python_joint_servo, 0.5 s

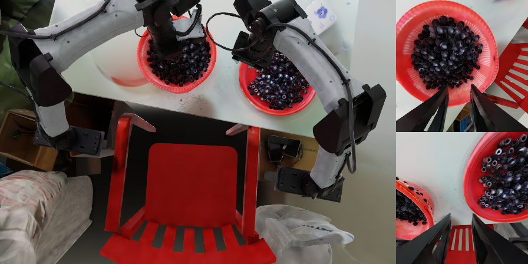R joints 41 122 110 -76 -5 52, 311 -104 117, -1 9 -100, -19 -98 -9, 39. L joints -42 116 108 -78 6 18, 288 104 143, -2 -13 -99, -87 -49 8, 39. Camera 1 -8 846, 11 0 -99, 19 -98 2
right.servo_j([0.714, 2.121, 1.925, -1.323, -0.079, 0.901])
right.gripper.move(0.039)
left.servo_j([-0.740, 2.033, 1.890, -1.358, 0.108, 0.314])
left.gripper.move(0.039)

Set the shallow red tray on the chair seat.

right.servo_j([0.521, 2.028, 1.809, -1.313, -0.120, 0.416])
right.gripper.move(0.038)
left.servo_j([-0.904, 2.015, 1.897, -1.267, 0.049, 0.591])
left.gripper.move(0.038)
